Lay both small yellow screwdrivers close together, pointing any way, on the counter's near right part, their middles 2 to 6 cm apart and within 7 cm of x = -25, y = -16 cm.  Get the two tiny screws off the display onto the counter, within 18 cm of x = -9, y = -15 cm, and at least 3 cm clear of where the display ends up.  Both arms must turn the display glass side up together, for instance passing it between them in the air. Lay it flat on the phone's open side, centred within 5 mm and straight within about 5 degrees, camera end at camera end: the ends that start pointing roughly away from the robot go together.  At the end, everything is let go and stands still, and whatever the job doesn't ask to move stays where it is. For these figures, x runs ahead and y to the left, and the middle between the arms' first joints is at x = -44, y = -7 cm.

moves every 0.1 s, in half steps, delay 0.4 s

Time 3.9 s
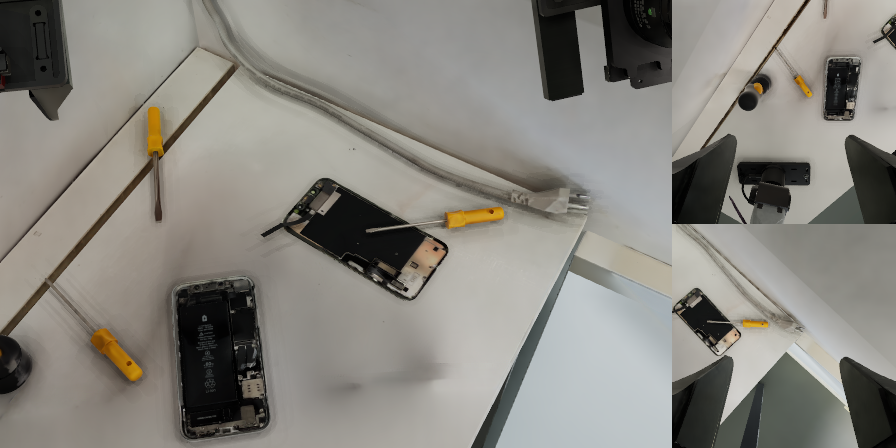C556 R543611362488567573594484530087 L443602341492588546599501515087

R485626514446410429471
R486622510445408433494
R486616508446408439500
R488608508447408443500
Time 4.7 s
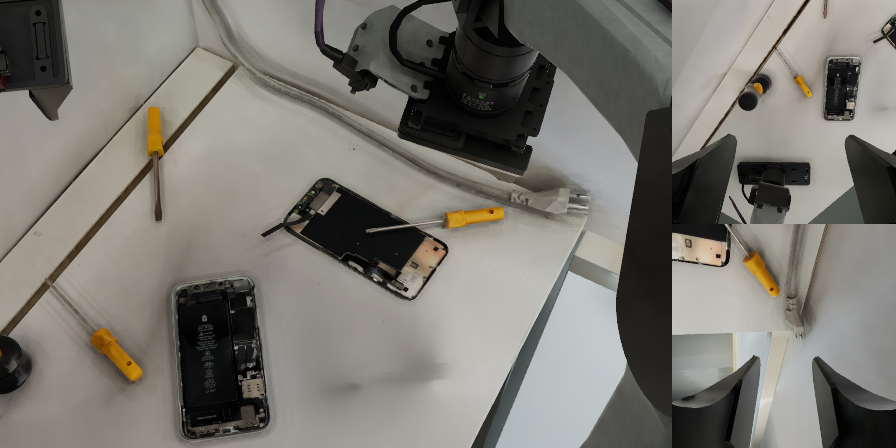C556 R532653369504598519519480596042 L443602341492588546599501515087

R499512494484482487500
R503500494490490490500
R506496491489492492500
R506498489489494492500
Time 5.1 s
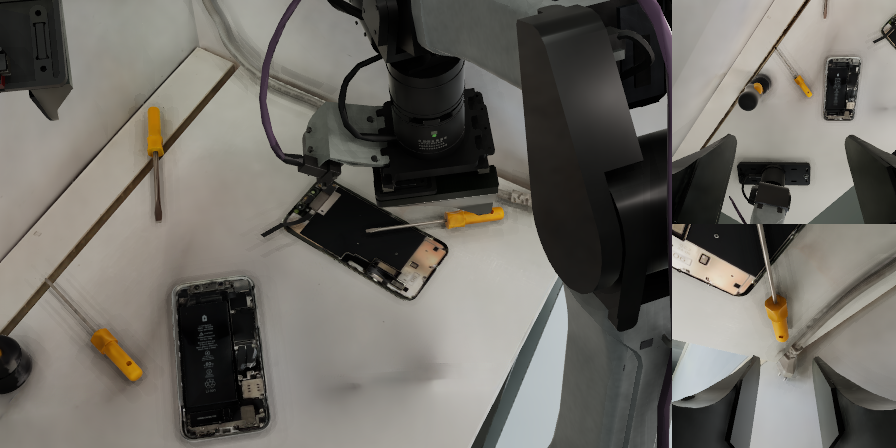C556 R527667371514599504488497599042 L443602341492588546599501515087

R507498487489494492500
R507498487489496492500
R507500487491496492500
R505500487493498495500
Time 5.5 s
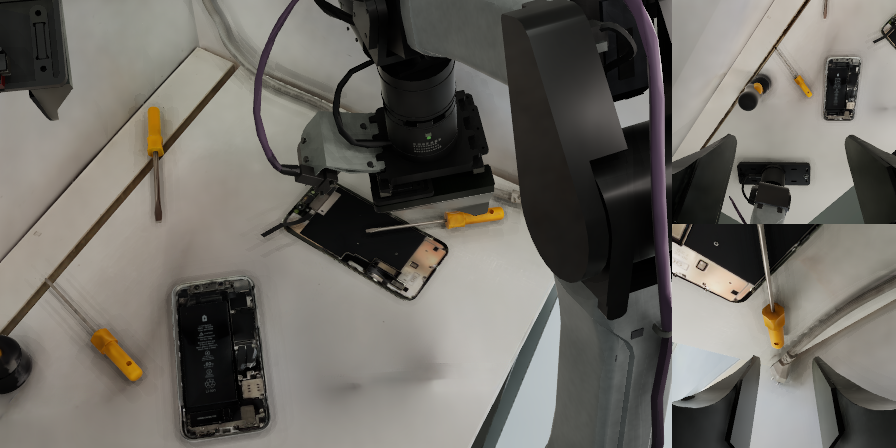C556 R527667372515599505486497599042 L443602341492588546599501515087

R504500491494498497500
R503500494
hold
hold
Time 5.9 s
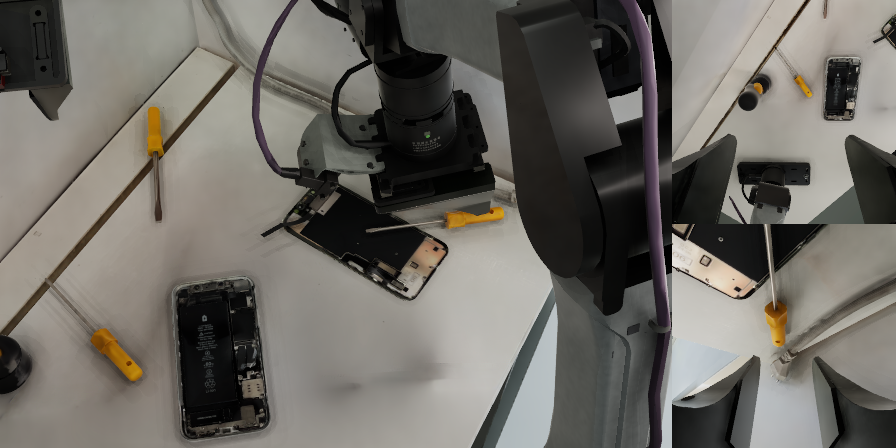C556 R528667371517598502484501599042 L443602341492588546599501515087

hold
hold
R498506510504500501500
R495514517507498503500
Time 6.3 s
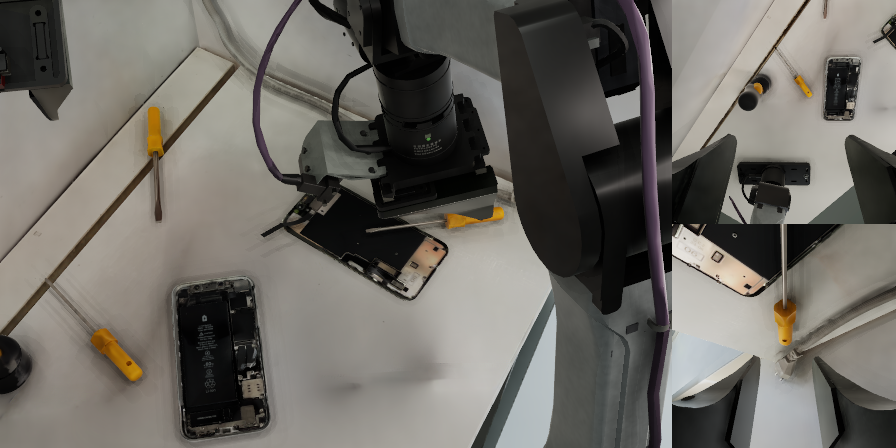C556 R528667370518598500483503599042 L443602341492588546599501515087

R497530516509498504500
R497544516509498504500
R504554501504500501500
R508556489498500500500
R508544489
R508532491498500500500
R505522497
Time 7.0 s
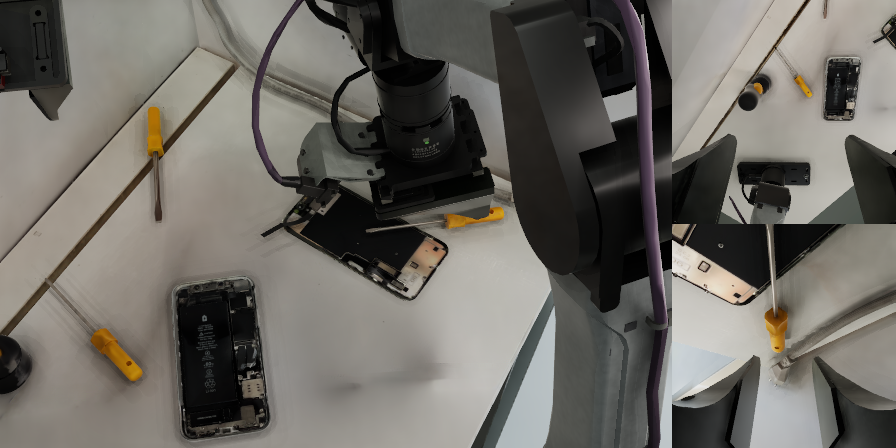C556 R528671371518598502482501598042 L443602341492588546599501515087

R505518497
R505516497
R505514497
R505514497
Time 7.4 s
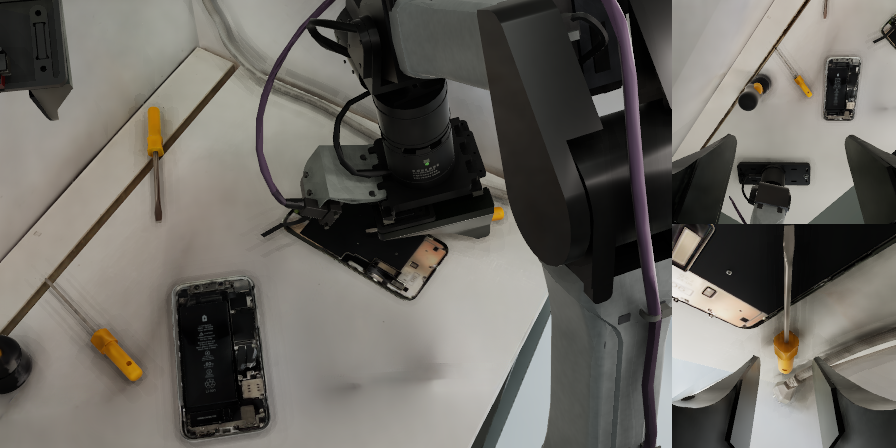C556 R528675370518598500482503598042 L443602341492588546599501515087

R505514497
R503512496
R500508498
hold
hold
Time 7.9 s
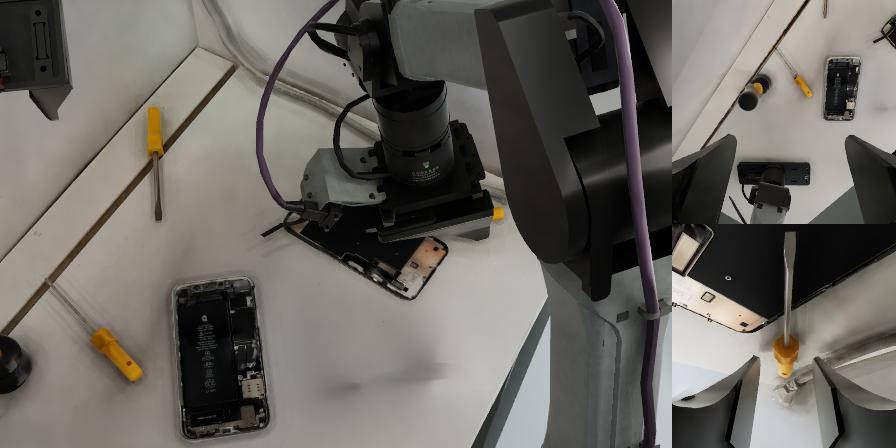C556 R528676370518598500481503598042 L443602341492588546599501515087

hold
hold
hold
R500500498500500500464 L500504512506490499500
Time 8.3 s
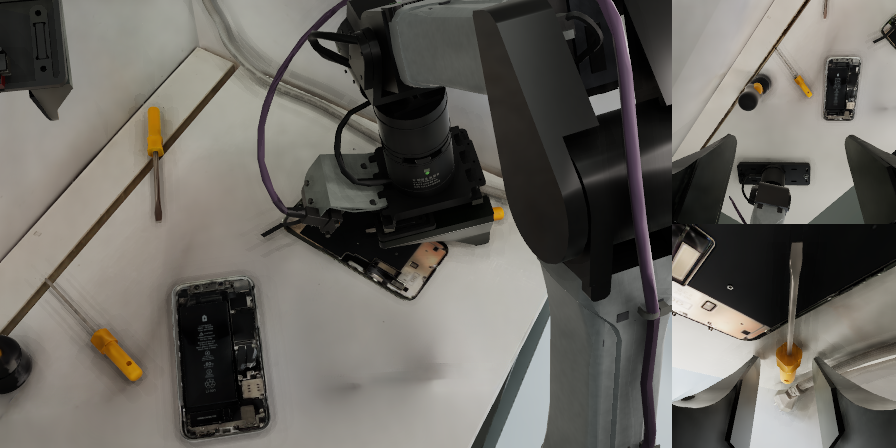C556 R528677370518598501481503598042 L443602341492588546599501515087

R500500498500500500464 L500510524513482496500
R500500498500500500480 L501540525513468494500
R500498498500502500492 L504560521515460495500
R503490486496504499492 L510578512516454493500
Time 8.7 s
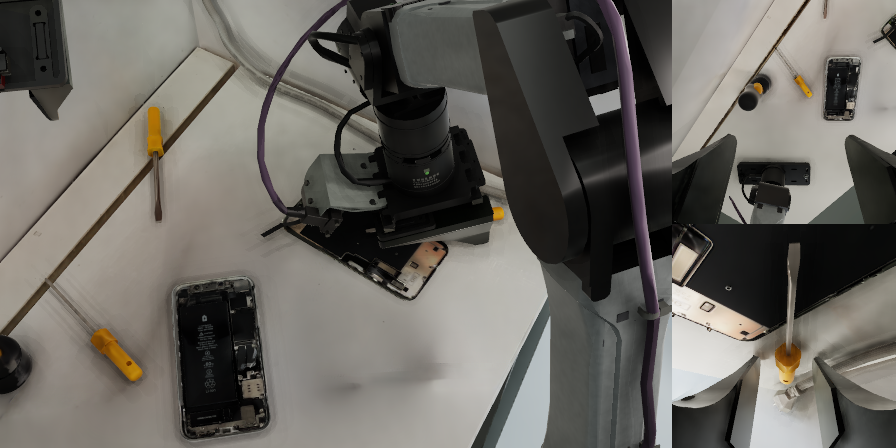C556 R528677370518598501481502598027 L443602342492588546599501515087

R507480475492508499492 L510584512520450493500
R501460464492524500490 L510594512520446493460
R493440452493540503490 L510602512519446495460
R473436440502566509490 L512602512521446496471
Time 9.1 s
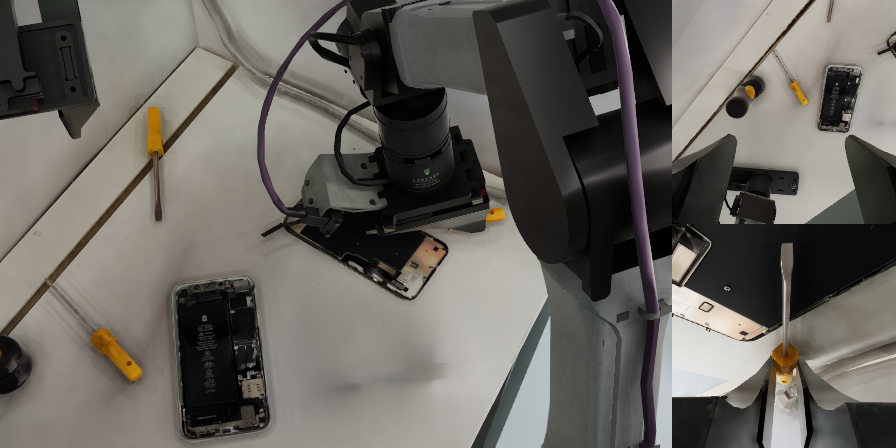C556 R528677370518598501481502598016 L444615343488589543596499528087

R453432436512588512490 L510600512523448498494
R436444419514604513490 L510596514525450499500
R429460401510614514490 L510594514527452499500
R430474385502622511490 L507592503520460502500
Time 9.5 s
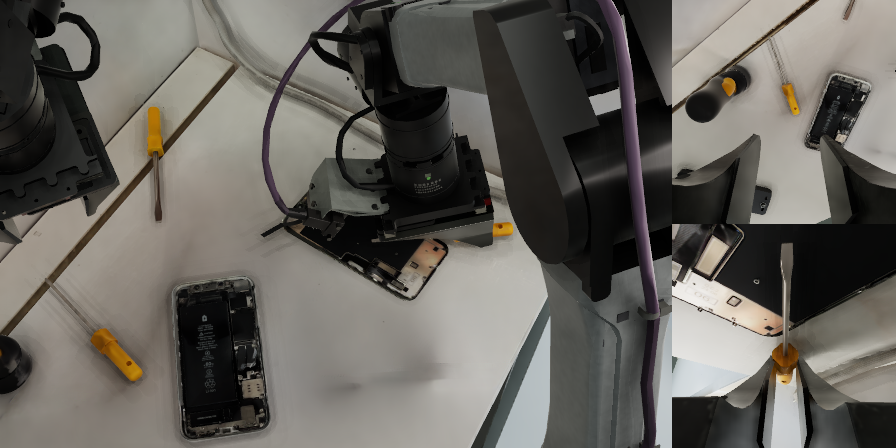C556 R530675364520598494496507600016 L447636341480590539588499548045

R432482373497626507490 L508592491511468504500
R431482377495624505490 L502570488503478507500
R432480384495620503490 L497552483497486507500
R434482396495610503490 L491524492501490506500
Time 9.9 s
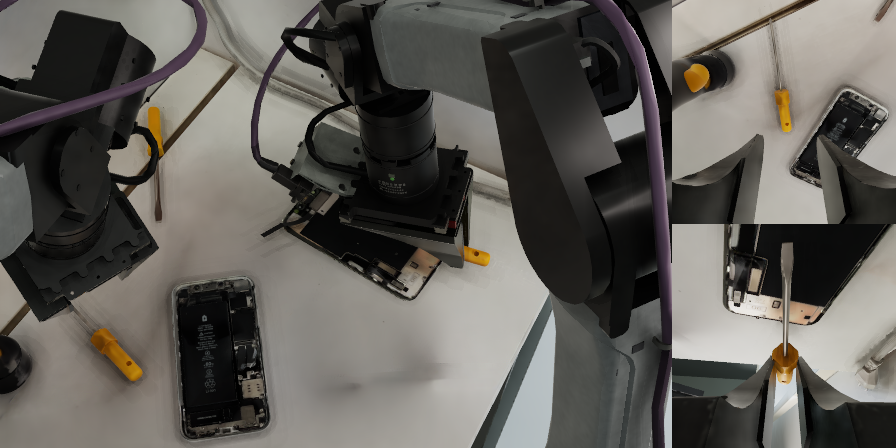C556 R521670353513599494543500590016 L449655339472588538577497564042

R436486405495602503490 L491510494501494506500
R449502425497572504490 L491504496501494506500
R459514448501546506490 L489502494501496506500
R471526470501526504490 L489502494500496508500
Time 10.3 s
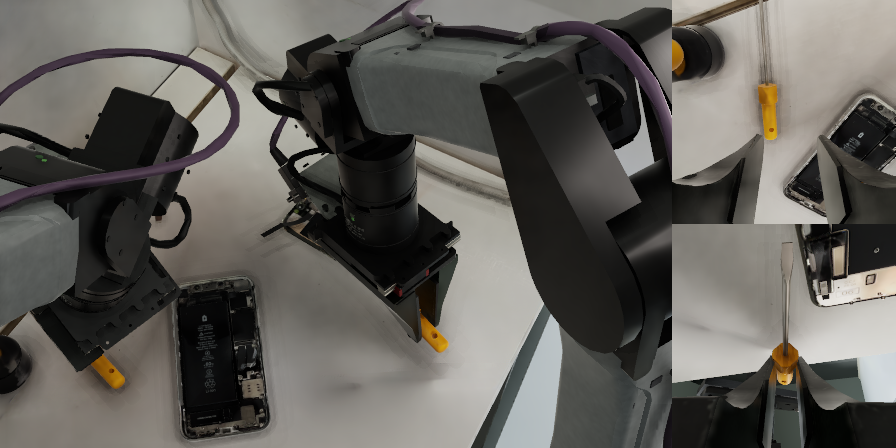C556 R513670337508599487583501555016 L451665336469589535573498568042

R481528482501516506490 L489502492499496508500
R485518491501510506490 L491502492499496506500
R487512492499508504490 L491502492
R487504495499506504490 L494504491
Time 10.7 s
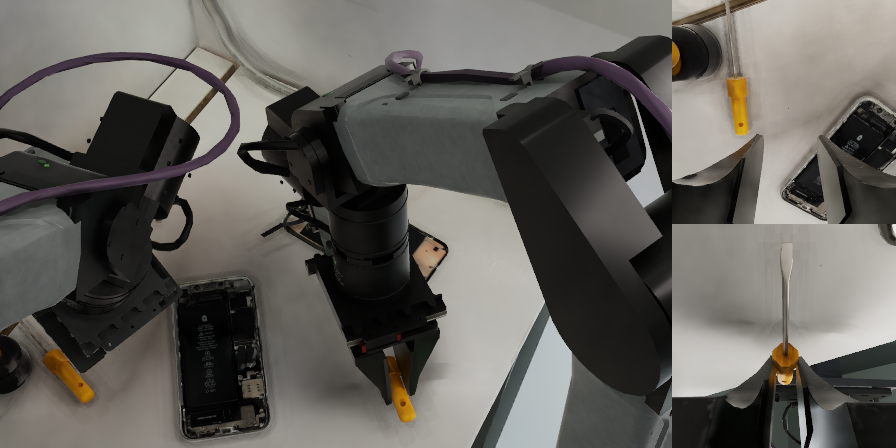C556 R509674325507598482595499531016 L451666337469588535572498569042

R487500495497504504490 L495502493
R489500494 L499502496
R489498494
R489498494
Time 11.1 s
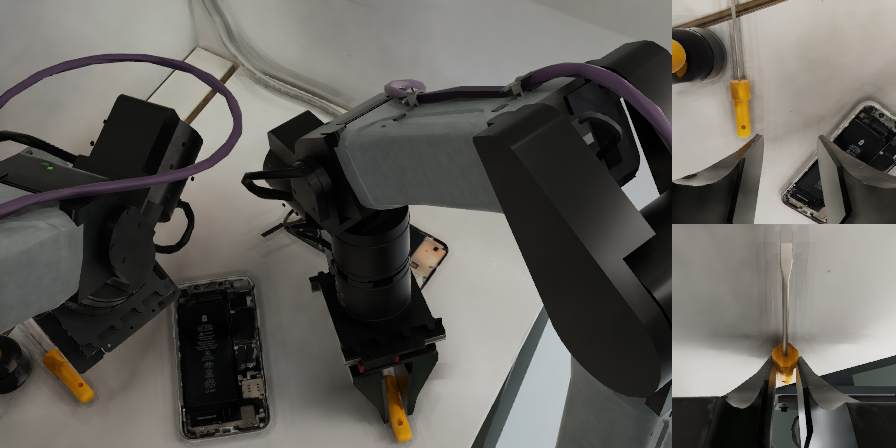C556 R509676325507598483596498529016 L450665337467587536571498570042

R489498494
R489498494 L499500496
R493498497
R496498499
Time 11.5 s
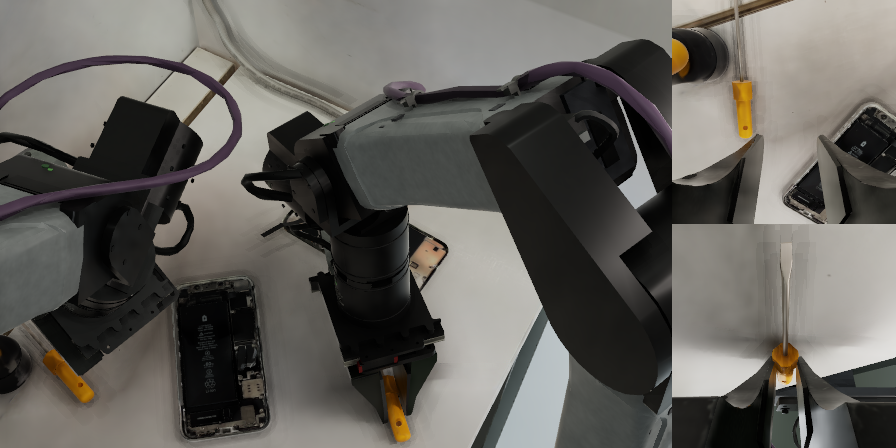C556 R509677325507598483596499528016 L450666337466587536571499570042

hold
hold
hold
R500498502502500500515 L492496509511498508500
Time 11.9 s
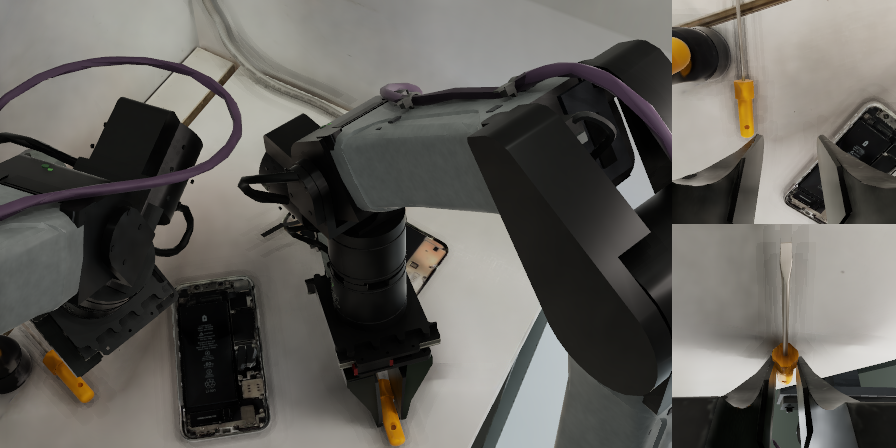C556 R508677324505598482596500527016 L449666336466587535571500570042

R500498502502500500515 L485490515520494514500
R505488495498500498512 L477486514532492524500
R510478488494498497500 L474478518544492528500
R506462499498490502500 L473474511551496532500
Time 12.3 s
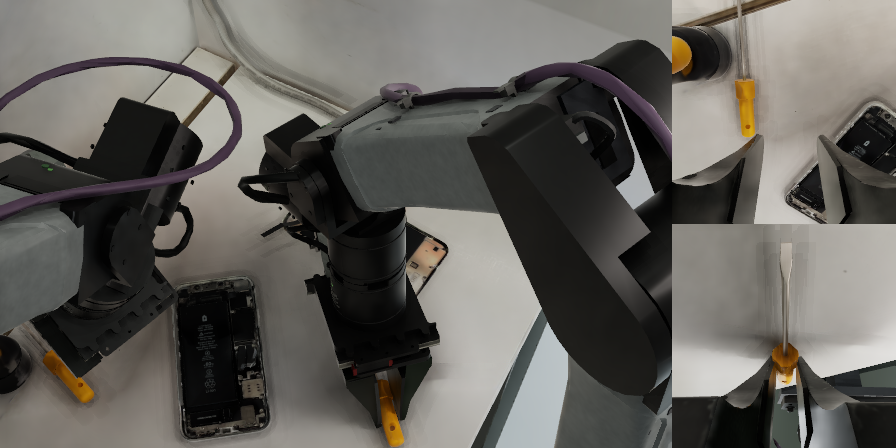C556 R508677324505598481596500527017 L449666336466587535571500570042

R498446512502484509500 L470474509553498532500
R487440546514468525500 L475488503547500521500
R484438572522452537500 L481502503539500511500
R485450611536436545500 L488512508530498502500
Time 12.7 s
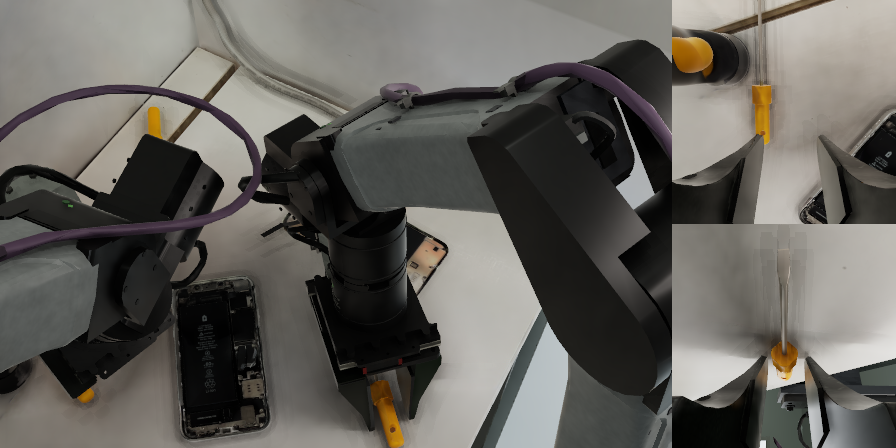C556 R508676323506598480596500527030 L446667333453577543571504570042

R483462643550424550500 L497516514525498499500
R481468665564420549500 L501514516519498497500
R476468681577418547500 L501514516514498499500
R481468665574430538540 L500510512510498500500
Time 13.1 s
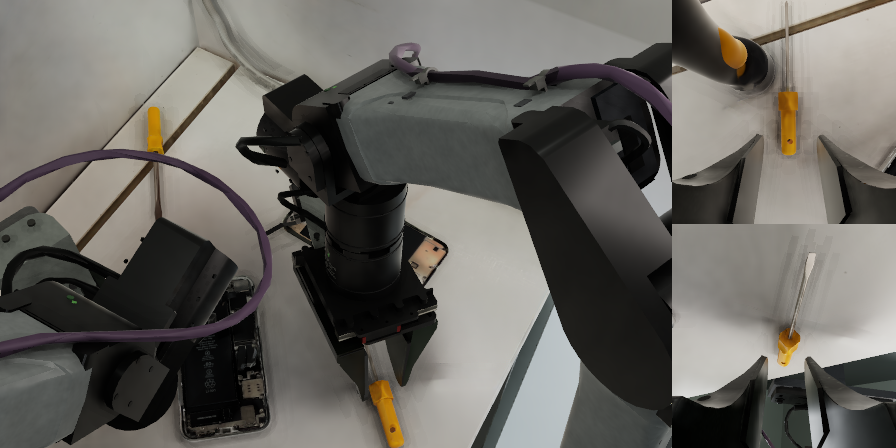C556 R506669331496599487590510543030 L442670328447566553573504568042

R488468650570442529540 L498508510506498501500
R494470609551462520540 L499506506
R496476577536476513518 L499506504
R495478550525486509511 L500506502
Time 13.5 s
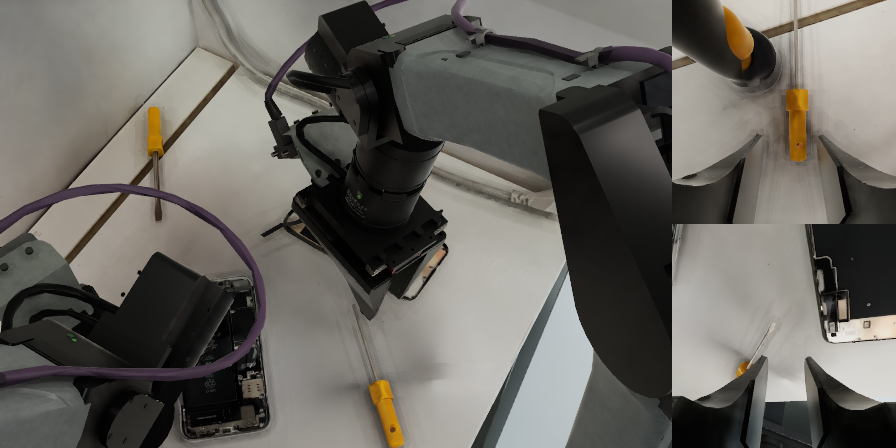C556 R506668351477597505568513572045 L441674328446564555573502569042

R493478539521492508500 L500506502
R491480535519494508500 L500506502
R494480533517496505500 L500506500
R494480529515496505500 L502504498
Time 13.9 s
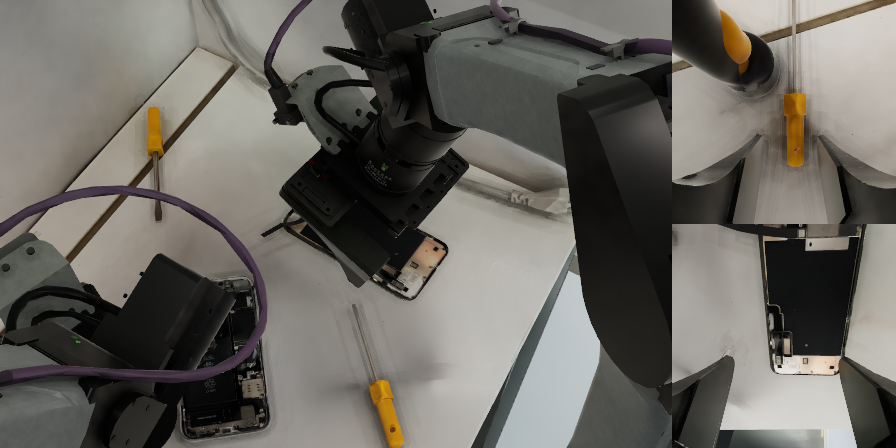C556 R507668360469594515558506582086 L441674329446563556572502569042

R494480529515496505500 L502504498
R495482526513498505500 L501504496
R496482522511498504500 L501504496
R495484515509500504500 L503504496
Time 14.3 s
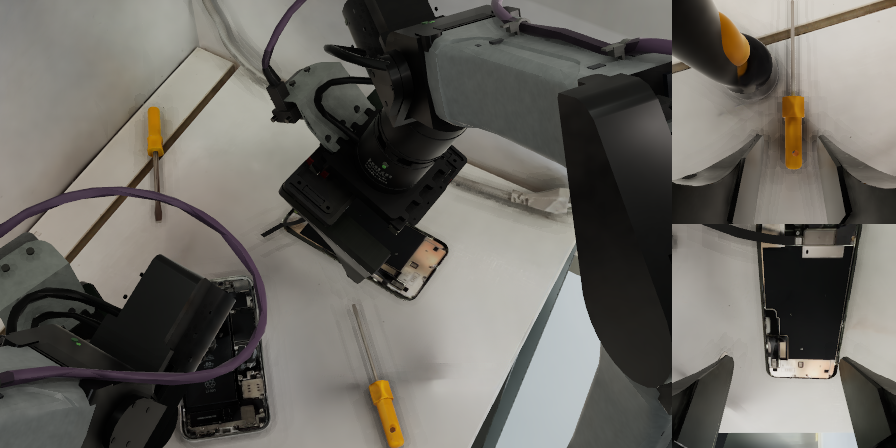C556 R507667361469594516556505583086 L441674330445562556572501569042

R496486509506500503500 L503504496
R497490506 L503504496
R500496502 L502504498
L502504498
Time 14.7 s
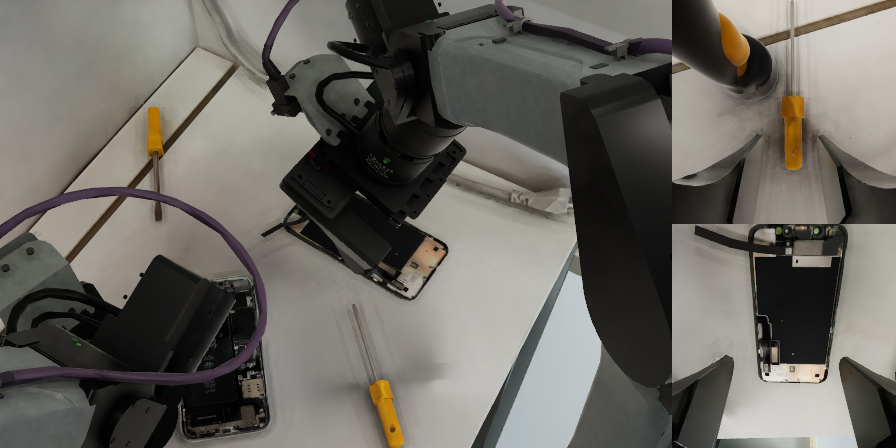C556 R506667363467592520555502583086 L441674330445562556572501569042

L502504498
L502504498
L502504498
R496506509504500501500 L502504498498500498464
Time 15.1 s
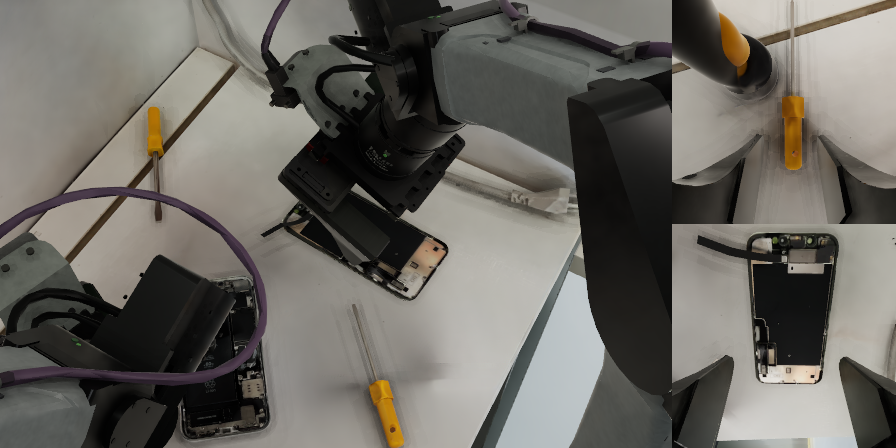C556 R506665364466592521555501583086 L441674330445562556572501569042

R492510521507500503500 L502504498498500498464
R489528524507500503500 L499504496498500500480
R492546521 L497502493498502502495
R497562504496500499500 L495500485493500505495
R505576485489500496500 L490496478489500506495
R511574474485500493500 L486478475486498508490
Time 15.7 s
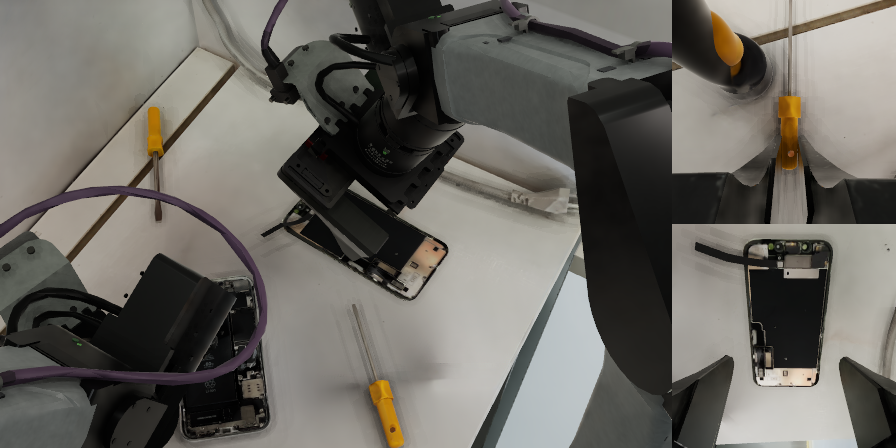C556 R505665367465590525555499583086 L441674330446562557572499569012

R512564470485500493500 L487460473484498509490
R509552475487500493500 L512442482493506507490
R509546475487500495500 L541426499506512499490
R508544477487500493500 L585430512518526493490
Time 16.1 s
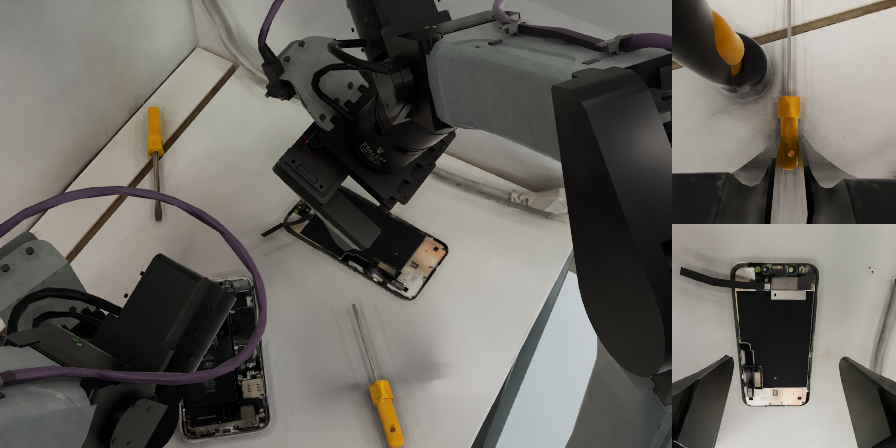C556 R504669369464589527555498583086 L441674329446563556572500570012

R509544475487500493500 L615440515523534488490
R508542477489500494500 L637456507521544488490
R508542477489500496500 L644464502518548491490
R508536479489500496500 L655468498516554493490
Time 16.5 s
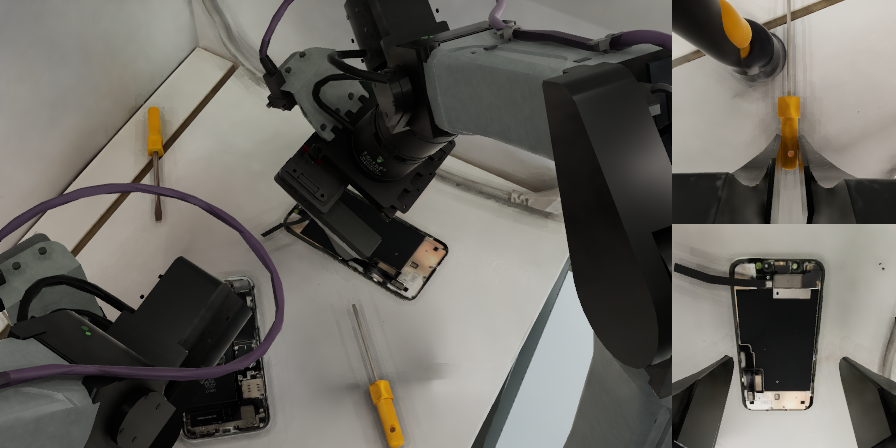C556 R504670368464590526555498583086 L446670325449566556578507563012

R505522487493500497500 L665468496514558490490
R503506494 L669468499517554485490
R503504496 L669468501516552481490
R501504496 L641480506516538479490
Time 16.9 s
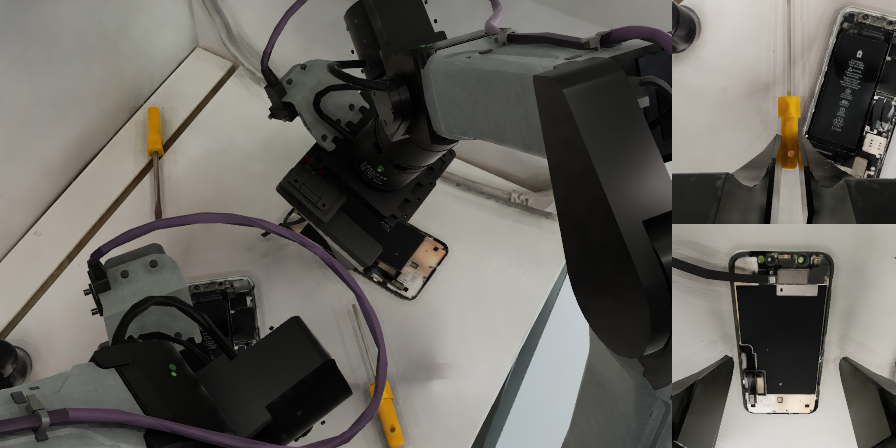C556 R505674366466591522555501583086 L467669321470566569593505535012

R503504496 L620490510517528477490
R503504496 L579500513513514482490
R501504496 L548508513512508490490
R501504496 L528504513509504494490
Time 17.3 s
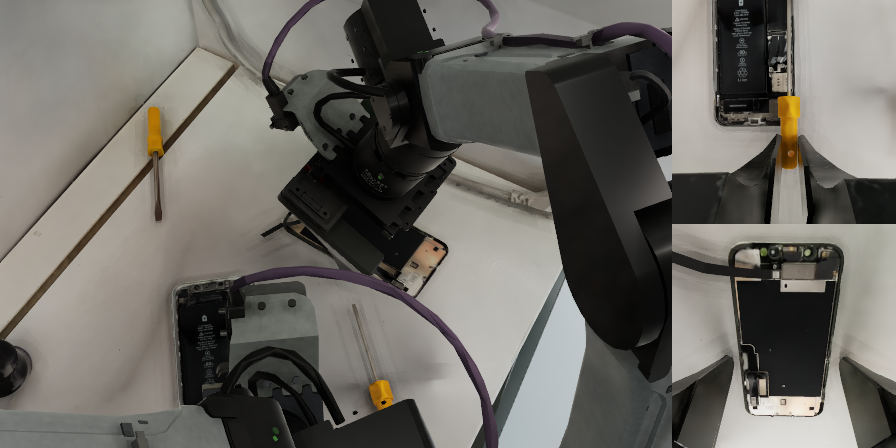C556 R505675366466591522555501583086 L487671317491566574600504508012

R503504496 L517504509507504497490
R503504496 L511504504
R501504496 L508504501
R501504496 L508504501
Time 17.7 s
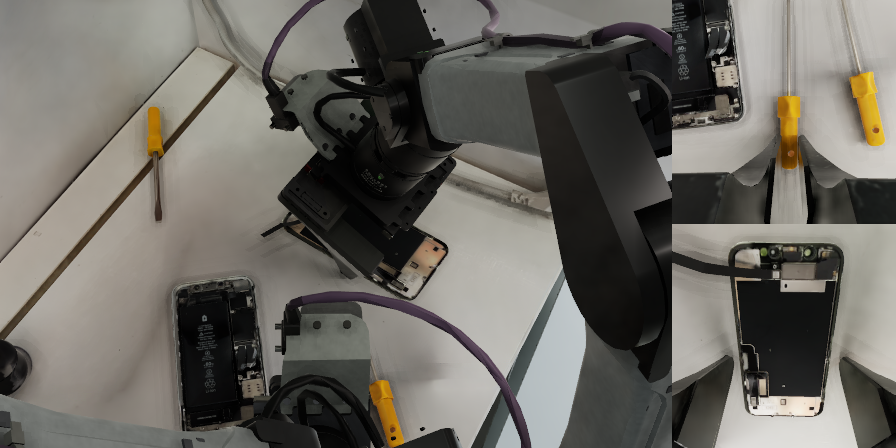C556 R505675366466591522555501583086 L494674317498564576600501502012

R503504496 L508504501
R503504496 L508504501
R503504496 L508504501
R501502496 L506504501
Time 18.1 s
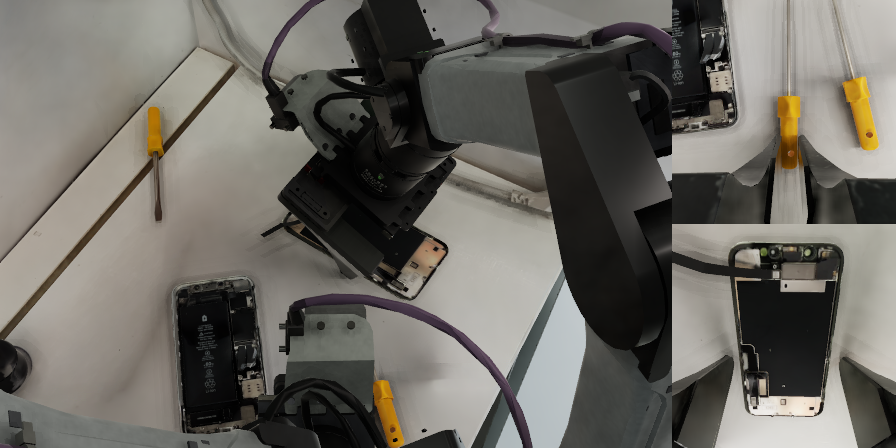C556 R505675366466591522555501583086 L494674317498563577600501502012

R501504496 L508504501
R501504496 L506504501
R503502496 L506504501
R503502496 L506504501
R503502496 L506504501
R501502496 L506504501
R501504496 L506504501502502500518
R501506496 L506504499502502500518
R503506496500500500478 L499500496497502504515
R503506496500500500478 L494496489493502507500
R499506494496500499487 L499478486487500495500
R501506492496500499492 L505460485482498488500
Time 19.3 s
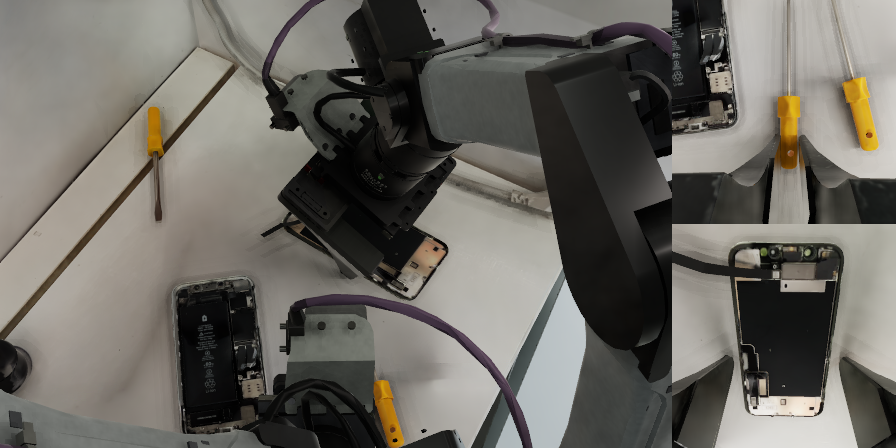C556 R505675366466591522555501583086 L494674318498562578600502502028

R505502487494502499492 L515438486470492462500
R508498481490506498492 L529416499467484435500
R506484481490512498490 L539388521469474405500
R505470485492520500490 L547374533470472387500
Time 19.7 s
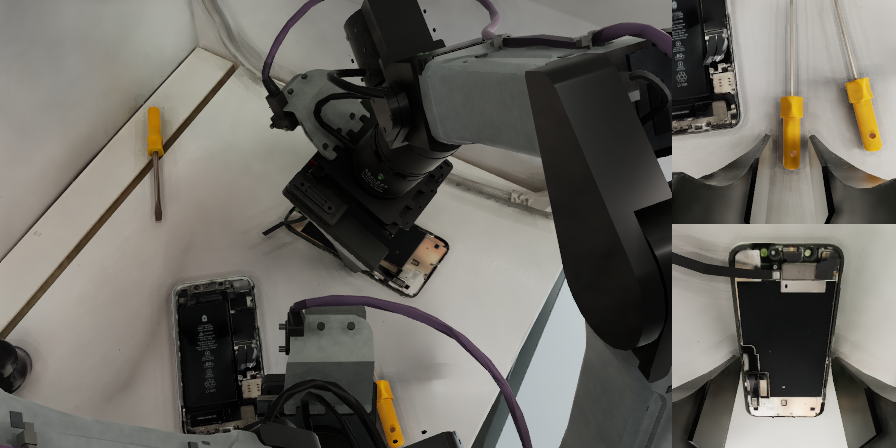C556 R505675366466591523555500583074 L493674316498566575600502501029

R503460486491538504490 L535368539478476380500
R501450486491554506490 L527368540486482379500
R495446481492566513490 L523356541502492378500
R488442479495574517490 L526336546517498377500
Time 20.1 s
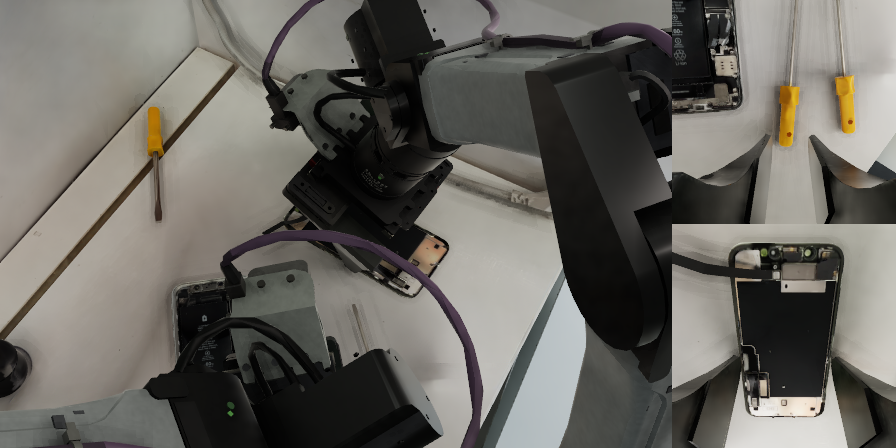C556 R505675366466591523556500583074 L494663318515576563593468516029

R479442480494566521490 L516314548537508379540
R475444483493558525490 L503296547553514382540
R474448489490546533490 L490300545568516399540
R476452489486536540490 L481306535577518415519
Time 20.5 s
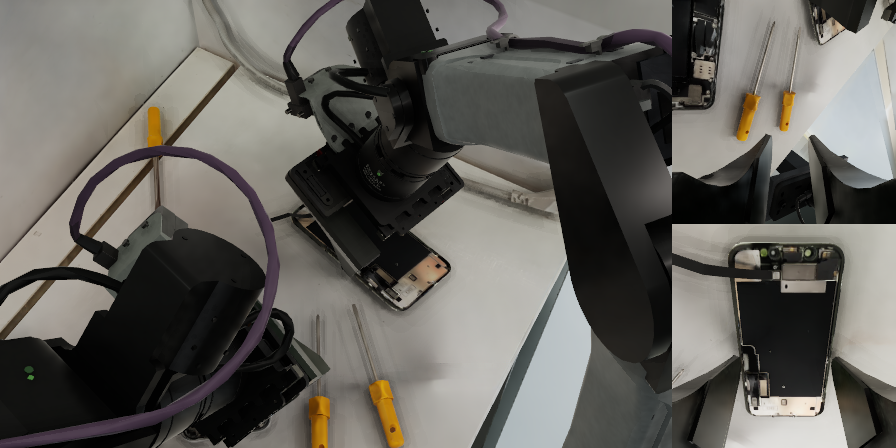C556 R506673362470592524576509564074 L490651324544565561560428534029

R477454494485528546490 L478338530572512440511
R481454503485524550490 L474364532565506459500
R488458508488520544490 L479404527547502476500
R494462511491518539490 L481434523531500485500
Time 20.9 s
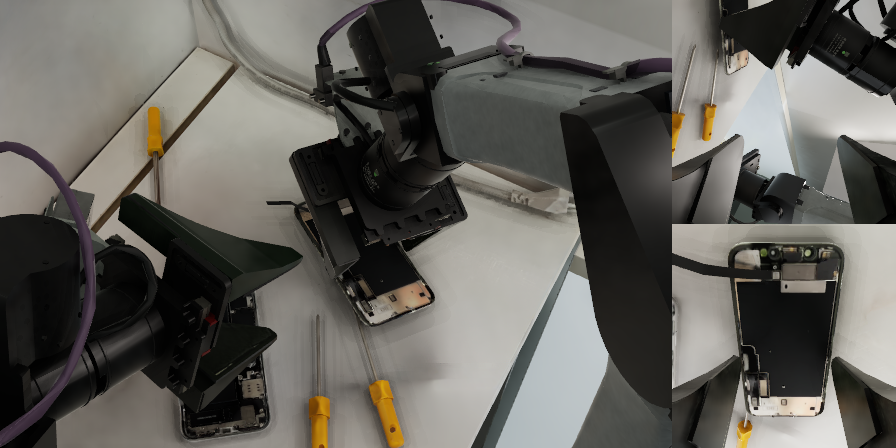C556 R504671358467591524587519546074 L485638332563534570522406526080

R496470511495514528490 L490440512528500491500
R496476511499510518490 L495436507528500493500
R492478513502506513490 L497436504527500495500
R490478512504504511490 L497440504527498495500
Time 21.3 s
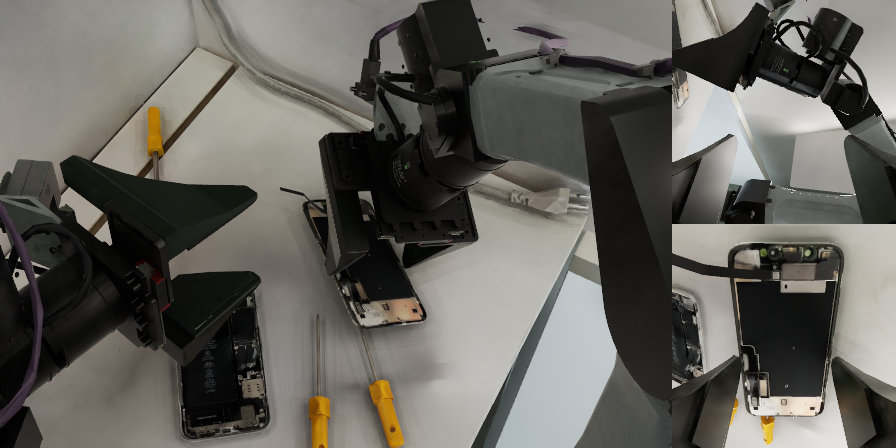C556 R505670357455587520587539530074 L481631338567512574503401513086

R490478512504502509490 L495442505525498495500
R492478513504502509490 L495444505525498497500
R492478513505502507490 L495448505523498496500
R492478513505502507490 L497456504519498497500
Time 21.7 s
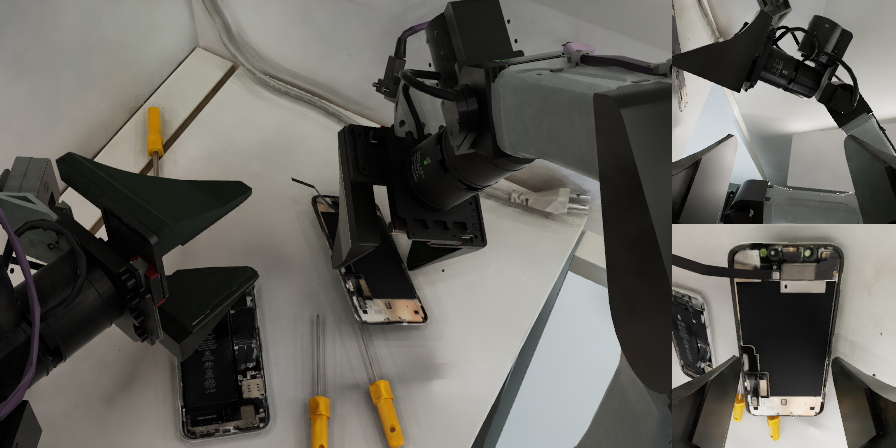C556 R506670357450585519586545525074 L480630338567509573502401511086

R492480513505502507490 L500464502514498499500
R493480513505502505490 L500474502510498500500
R495482513506502503490 L499484504
R497484514506500503490 L499490506
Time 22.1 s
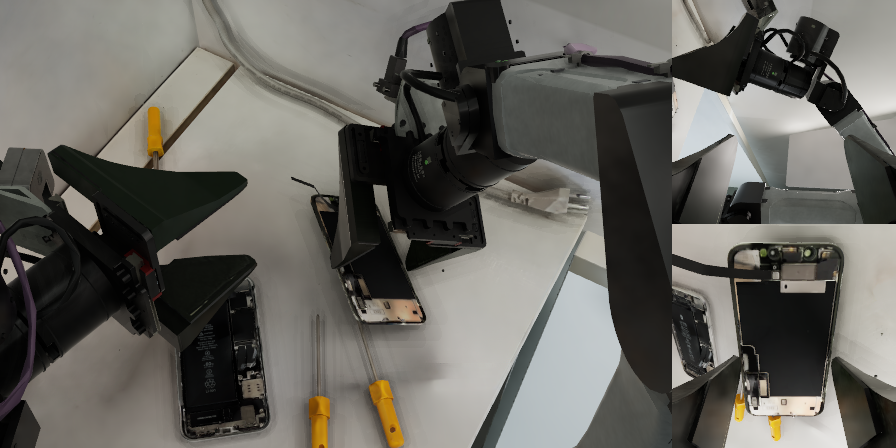C556 R506669357449584519585546524074 L480627339567504574500400505086

R497484514508500501490 L499494504
R497484514508500501490 L499498504
R498486510506500501490
R499488508
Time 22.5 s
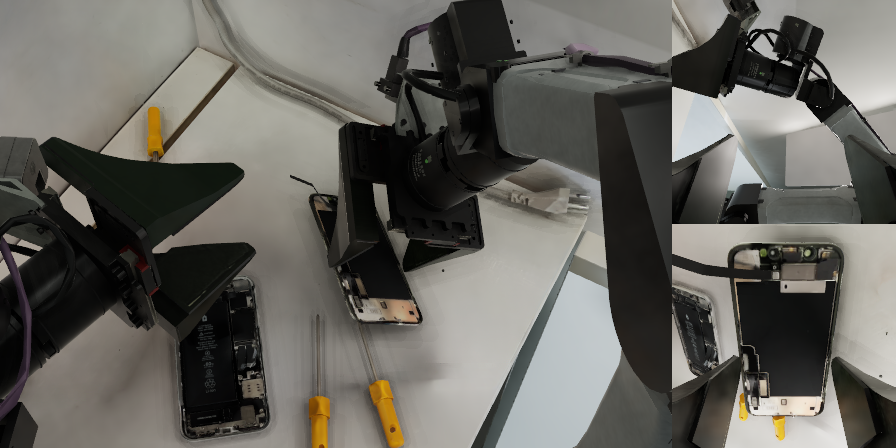C556 R505669357448583518585548523074 L480624338567500574500400500086

R499492506
R500498502 L500504502
L500504502
L500504502
